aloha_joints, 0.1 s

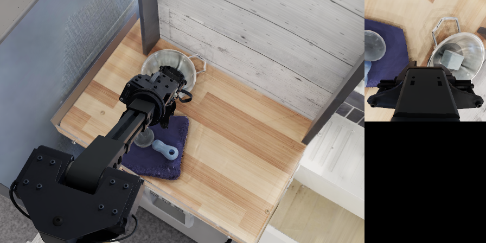R joints 14 14 31 16 31 -120, 316 92 34, 25 15 -96, 82 49 29, 27. Camera 63 -96 763, 30 19 -94, 53 -85 0
[0.239, 0.241, 0.541, 0.281, 0.533, -2.096, 0.49]

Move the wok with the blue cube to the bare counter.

[0.240, 0.278, 0.536, 0.295, 0.510, -2.110, 0.40]
